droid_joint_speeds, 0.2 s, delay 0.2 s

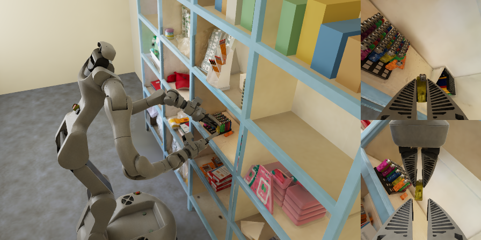R joints -58 -48 -38 -100 -16 6 -27, 572 -113 100, 91 41 -3, 28 -57 77, 36. L joints 50 -4 18 -111 -73 30 51, 622 -53 123, 75 -36 -56, 25 -62 74, 22. Base. Camera -183 -1477 1269, 30 77 -56, 93 -37 0

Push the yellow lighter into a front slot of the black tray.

[-0.03, -0.09, 0.15, -0.28, 0.44, -0.18, 0.34, 0.68, 0.19, 0.05, 0.17, -0.17, 0.59, -0.13, -0.14, 0.91, 0.000, 0.000, 0.00]
